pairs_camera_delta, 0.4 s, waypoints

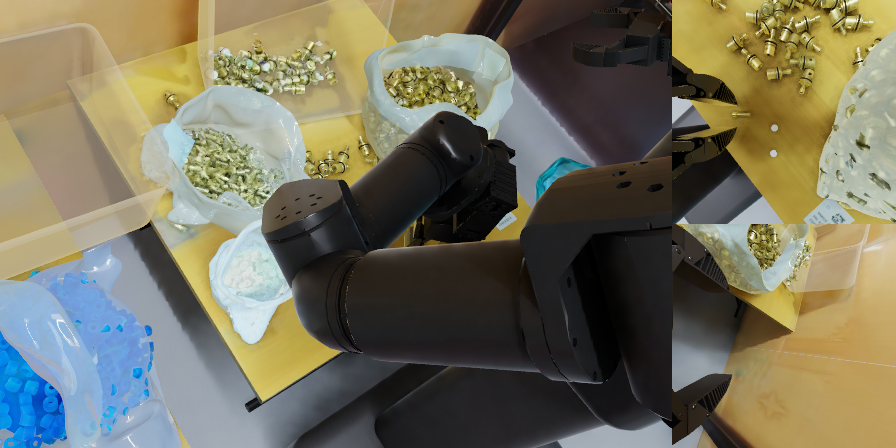R 412 -331 1119, -80 -23 55, 54 -67 51, 94. L 135 48 1000, -25 46 85, 96 21 17, 29. Camera 884, 25 -46 -85

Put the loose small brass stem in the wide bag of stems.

L: position x=-1 y=+2 z=+0 rotation rx=-0.2 ry=-0.2 rz=-0.3 grip=+1
